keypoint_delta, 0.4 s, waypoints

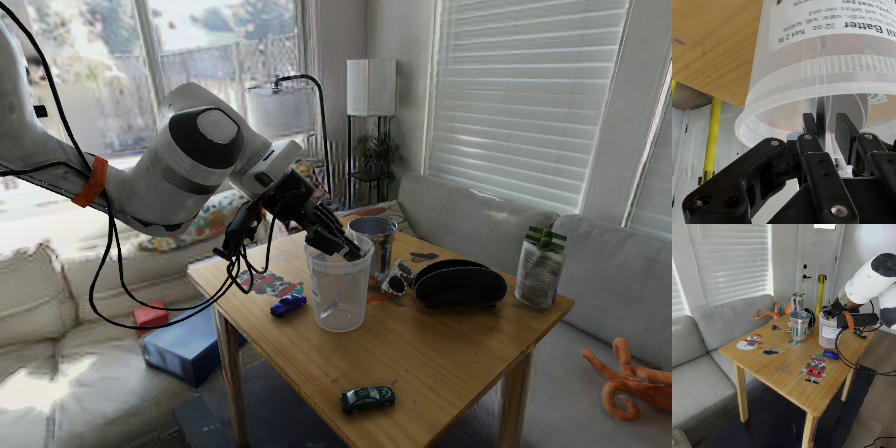R 19 284 555, 71 71 -2, 2 0 100, 21. Camera 413, -1 39 92, 100 2 0

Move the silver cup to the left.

R506449507475526519467522528
